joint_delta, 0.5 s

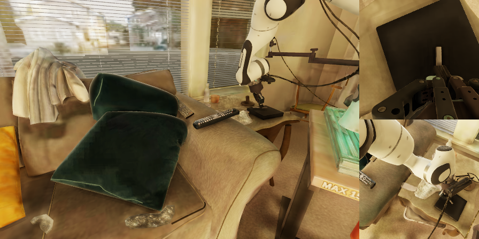R joints 1 63 -39 -108 23 147 -76, 383 -409 60, -35 -23 -91, -53 84 0, 6. Camera 224 786 462, 51 -75 -42, -83 -56 0

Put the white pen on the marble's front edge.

R495402521261470746314494
